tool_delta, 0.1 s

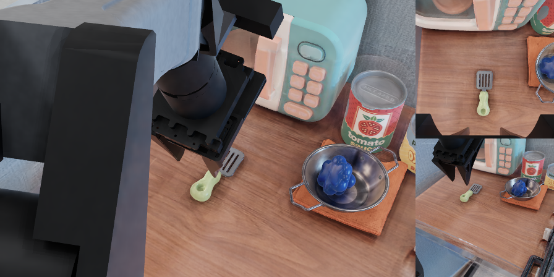R -12 506 402, 20 92 34, 87 -1 -50, 42. Camera 587, 0 76 65, 100 0 0

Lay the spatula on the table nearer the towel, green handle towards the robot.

R504498497499501501499
